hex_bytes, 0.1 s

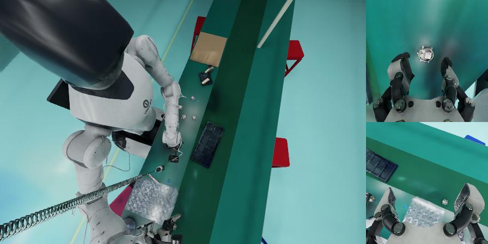R -9 649 -306, 80 60 2, 4 -3 -100, 120. L -75 965 80, -2 98 -18, -100 0 8, 58. Camera 1010, -1 96 29, 100 1 0

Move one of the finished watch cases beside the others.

8008008008008008000008078087F5800800800806
